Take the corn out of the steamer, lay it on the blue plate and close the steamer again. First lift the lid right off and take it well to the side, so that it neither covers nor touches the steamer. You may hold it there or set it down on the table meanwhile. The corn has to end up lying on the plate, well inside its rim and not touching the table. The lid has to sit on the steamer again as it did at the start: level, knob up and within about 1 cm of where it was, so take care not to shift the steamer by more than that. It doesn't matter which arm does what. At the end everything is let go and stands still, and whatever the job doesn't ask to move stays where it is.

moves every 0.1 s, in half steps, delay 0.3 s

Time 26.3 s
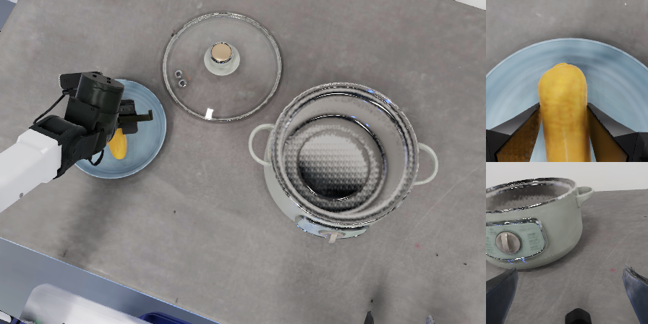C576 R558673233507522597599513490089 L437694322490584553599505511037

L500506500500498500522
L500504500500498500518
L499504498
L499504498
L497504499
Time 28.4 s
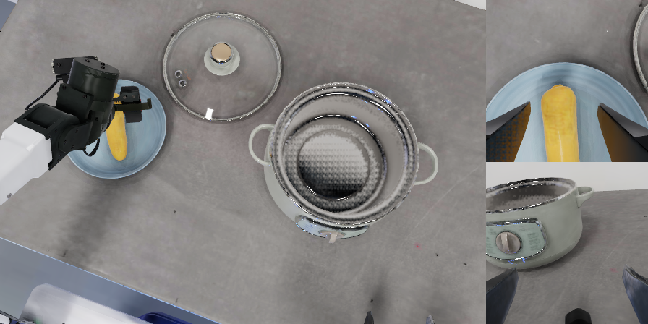C576 R558673233507522597599513490089 L441682325493582557600504506058

L571484529509528497500
L569486527509526495500
L569490527509528495500
L572492532509530495500
L572494530509528495500
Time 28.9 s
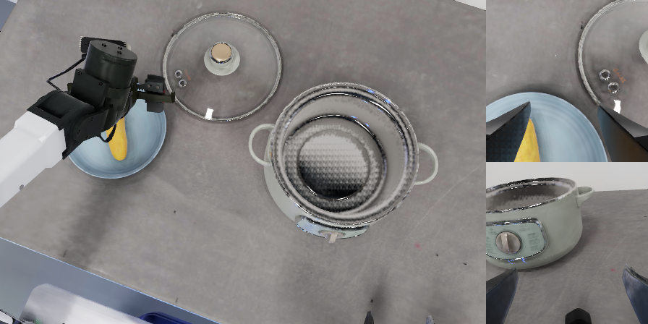C576 R558673233507522597599513490089 L454677330507579561599502486058

L573498528509528495506
L573500528509528495506
L570500527509528495500
L548498515507518496500
L539500514507516496513
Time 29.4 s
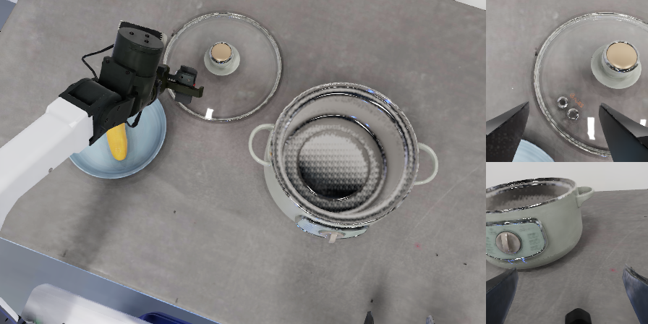C576 R558673233507522597599513490089 L469677337521575563595501467061

L537502515505516496513
L539504514505516496508
L535504509505514496500
L530502509505512496500
L526500508503510497500
